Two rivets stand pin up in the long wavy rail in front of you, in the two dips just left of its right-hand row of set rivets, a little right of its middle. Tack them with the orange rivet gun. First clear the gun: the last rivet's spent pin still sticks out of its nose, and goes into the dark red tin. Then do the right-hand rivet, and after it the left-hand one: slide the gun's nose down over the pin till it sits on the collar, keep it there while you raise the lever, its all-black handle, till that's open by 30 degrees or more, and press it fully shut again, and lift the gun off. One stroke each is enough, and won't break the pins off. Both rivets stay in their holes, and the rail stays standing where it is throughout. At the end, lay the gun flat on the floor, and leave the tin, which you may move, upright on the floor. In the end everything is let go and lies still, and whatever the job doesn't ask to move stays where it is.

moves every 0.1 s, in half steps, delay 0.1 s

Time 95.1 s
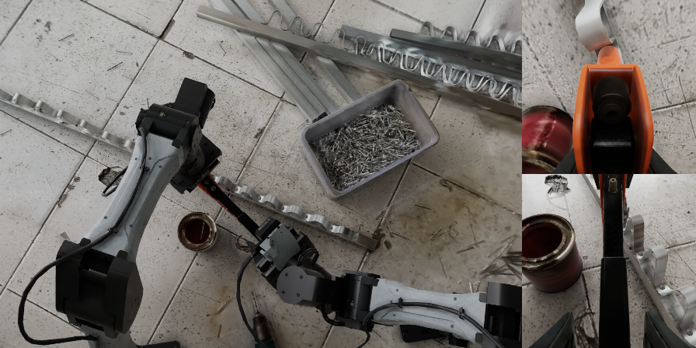C577 R504737280439553558569500572045 L476738307508599492568500573029

R514508500499502494500
R512502498 L500500502
R511488495 L500496502
R509476493 L500494502
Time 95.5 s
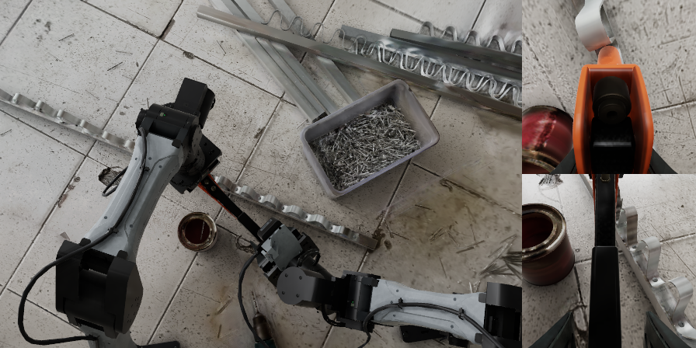C577 R506739280441556559569497572045 L476738307508599492568500573029

R507470491 L500492502
R505472491 L500490502
R505476493 L500490502
R505474493 L500488502
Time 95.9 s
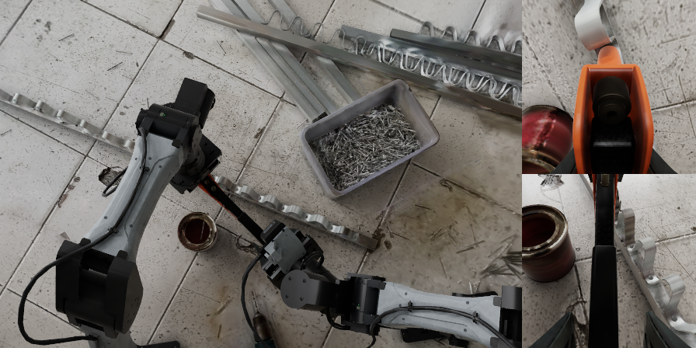C577 R507736278441556559569496572045 L477738307508599492568500573029

R503470494 L500486502
R501470494 L500484502
R499474496497502506500 L500486502
R494476497497502506500 L500486502
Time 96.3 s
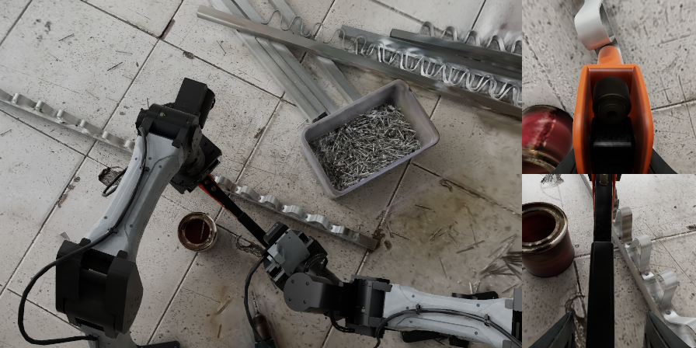C577 R509735278442556559569495573045 L477738307508599492568500573029

R492478499497502506500 L498486502
R490476501499502508500 L498486502
R488474500499502510500 L498488502
R488472500499502510500 L498492502
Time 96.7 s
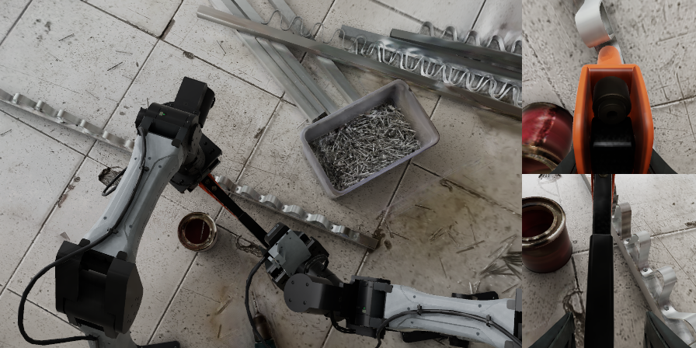C577 R509735277443557559569494572045 L477736307509599492568500573029

R488476500499502510500 L496496499
R492482501499502506500 L496500499
R498494500
L496500499
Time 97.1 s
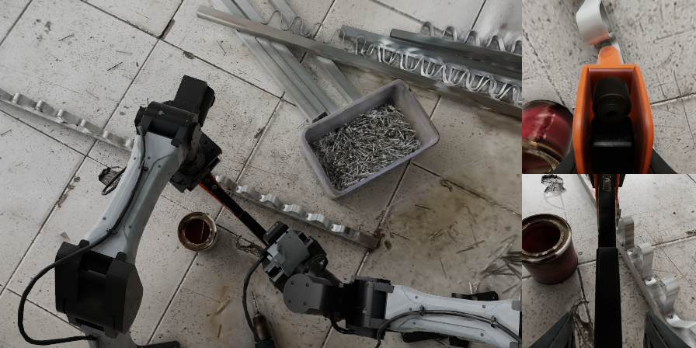C577 R508732278441555559570498572045 L477736308509599492568500573029

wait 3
L498498500
L498496498
L498492498
L498488500
L498488500
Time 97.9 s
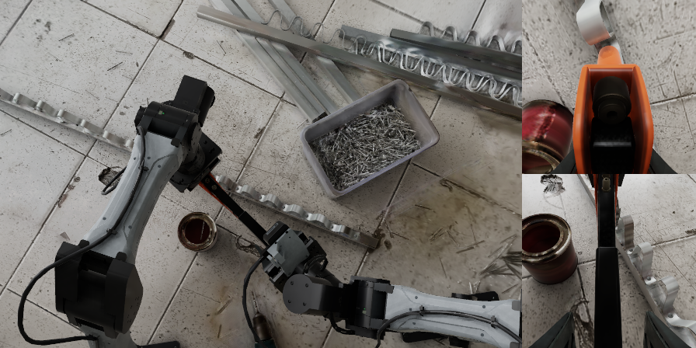C577 R508732278441555559570497572045 L477735308509599492568500573029

L498492498
L498496498
L498498498
L498498498
L498498498
L498498498
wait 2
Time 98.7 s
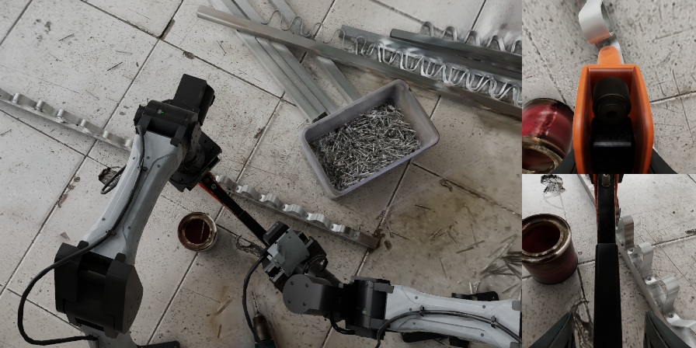C577 R508732278441555559570497572045 L477735308508599492568500573029

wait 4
R505490495 L502494500
R509480491 L502492500
R514466486 L502486500
R518456484 L502482500
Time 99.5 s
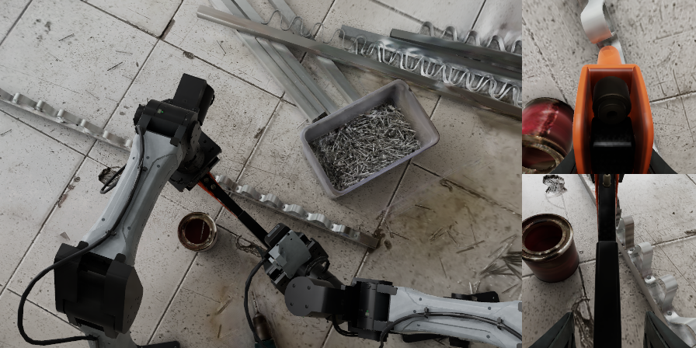C577 R509729276441555559569497572045 L477734308508599492568500573029

R521452480 L500474500
R525454481 L500468498
R529460482 L499462496
R531462482497502494500 L499456494
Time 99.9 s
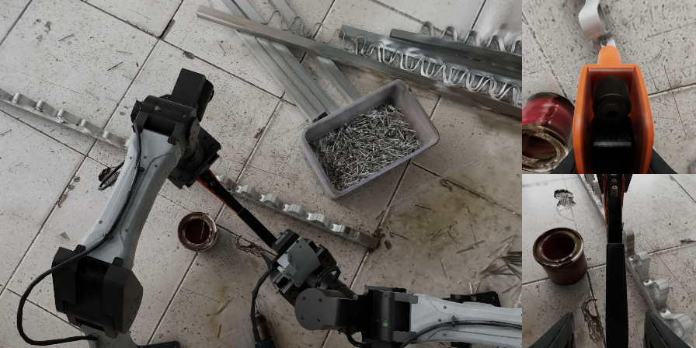C577 R511720272439553559569499573045 L477729309509599494568499573029

R531462482497502494500 L477456487502500496490
R529460482499504494500 L456458478507500491490
R526470487499504494500 L431470469512502485490
R521482491499504494500 L418474465517502480490
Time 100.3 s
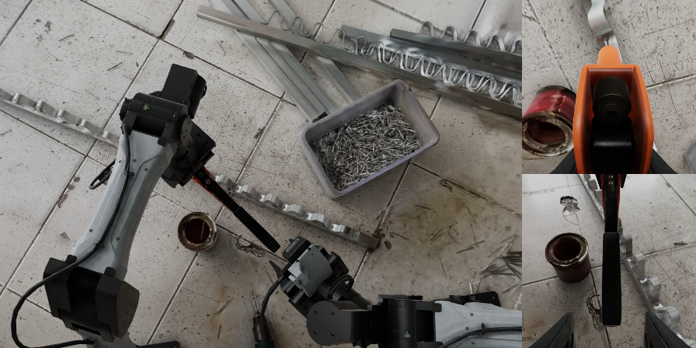C577 R515711269438553558568499573045 L472723306510599495567497574029

R519492496499504494500 L424482476523504475490
R512498498499504494500 L434492483526506473490
R506498501 L439500490528510469490
R504498502 L442504493528510469490
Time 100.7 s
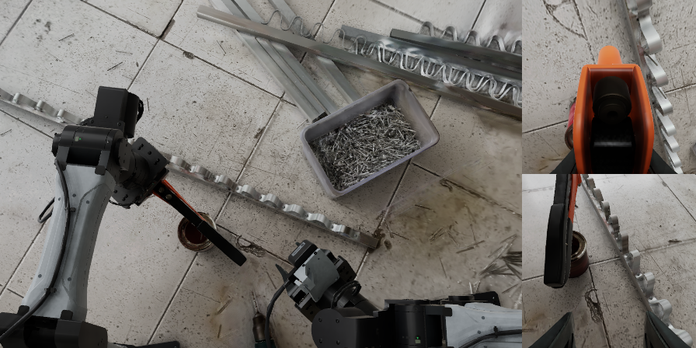C577 R517710268440555559569498572045 L456720299520598503565485575029

L442506495532512470490
L442508495534512468490
L448508495534512468490
L452522496539514467490
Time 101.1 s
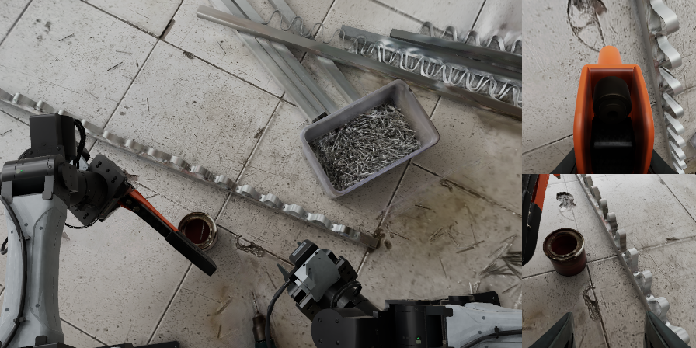C577 R517710268441555559569497572045 L442722294531594513561470573029

L458534499545514465490
L479528503540514471490
L483532508544514469490
L482536512551514466490
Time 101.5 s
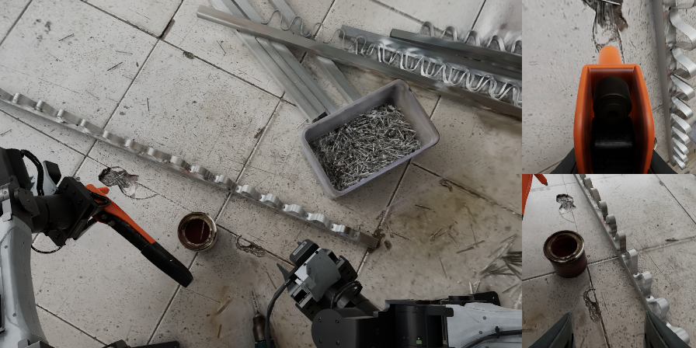C577 R517710268441555559570498572045 L433728290541588523559455567029

L492528513544512469490
L483534508544510469490
L480540512549512466490
L493536511541510467490
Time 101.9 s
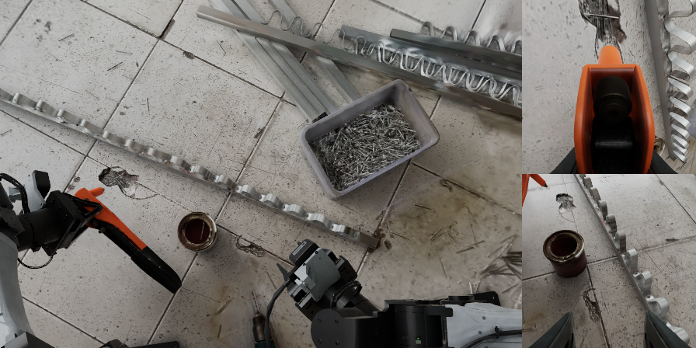C577 R517710268441555559570498572045 L428734289551578536555438556029

L489542505538508469490
L495530507540508471490
L497528506539506467490
L500532502530502470490
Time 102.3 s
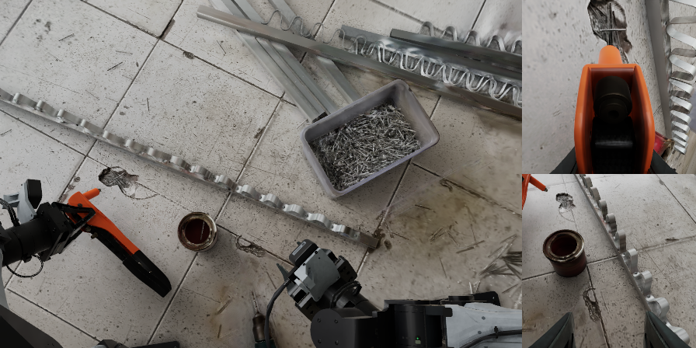C577 R517710268441555559570498572045 L422742288558569543552428546029

L512526504525502475490
L521520507521502477490
L523510507515498476490
L522508505511496477490
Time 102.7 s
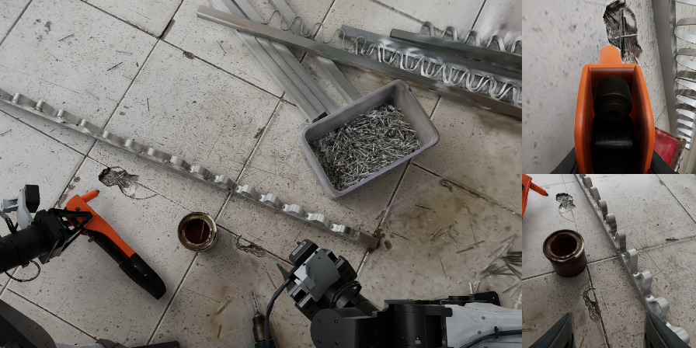C577 R517710268441555559570498572045 L421747288561565545552424539029

L522510503509494477490
L522512501507494477490
L522516501507494475490
L522520501507494477490
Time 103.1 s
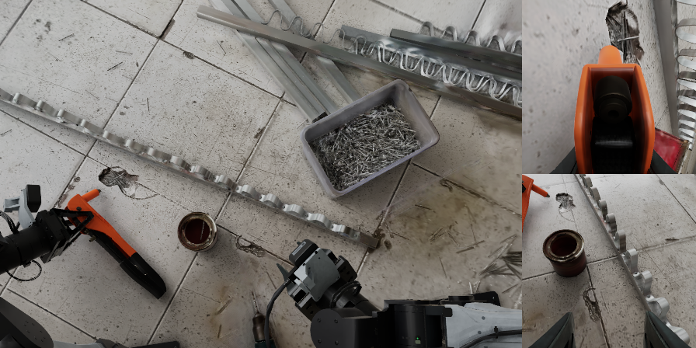C577 R517710268441555559570498572045 L421748288562564546551423538029

L522516501507494479490
L520512503506496483490
L518510502508496485490
L518510502508496485490
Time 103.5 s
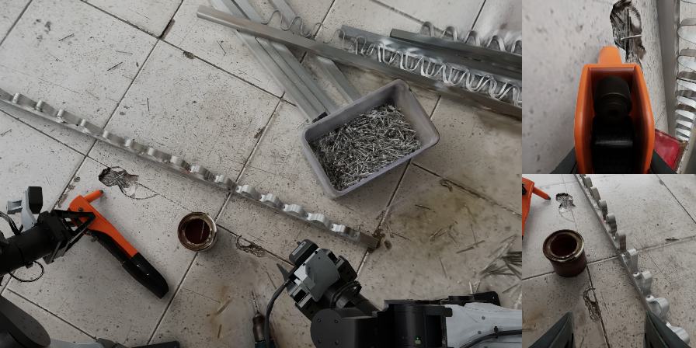C577 R517710268441555559570498572045 L422749288563562547549422539029

L518508502506496485490
L516508502506496485490
L514508502506498487490
L510506499503498490490
L508504497
